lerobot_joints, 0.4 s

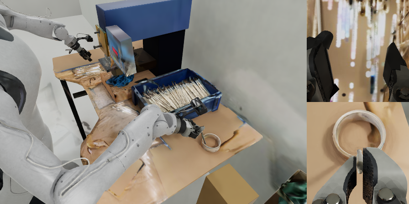R joints -42 -45 44 -85 -34 36 31, 633 -336 135, 84 -13 -52, -15 -99 0, 5. L joints 149 -5 -129 -81 -4 -14 -30, 385 598 90, 53 -6 -84, 4 -99 10, 41. Camera 212 -709 751, 35 67 -66, 88 -47 0
{"right_j1.pos": -42.3, "right_j2.pos": -44.9, "right_j3.pos": 44.4, "right_j4.pos": -85.2, "right_j5.pos": -34.2, "right_j6.pos": 35.6, "right_j7.pos": 31.2, "right_grip.pos": 4, "left_j1.pos": 148.6, "left_j2.pos": -5.2, "left_j3.pos": -129.1, "left_j4.pos": -81.5, "left_j5.pos": -3.5, "left_j6.pos": -13.9, "left_j7.pos": -29.9, "left_grip.pos": 34}

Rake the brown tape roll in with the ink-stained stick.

{"right_j1.pos": -45.1, "right_j2.pos": -41.5, "right_j3.pos": 44.8, "right_j4.pos": -91.5, "right_j5.pos": -33.4, "right_j6.pos": 38.7, "right_j7.pos": 32.7, "right_grip.pos": 0, "left_j1.pos": 150.3, "left_j2.pos": 0.9, "left_j3.pos": -126.6, "left_j4.pos": -76.0, "left_j5.pos": -6.5, "left_j6.pos": -15.3, "left_j7.pos": -29.6, "left_grip.pos": 35}
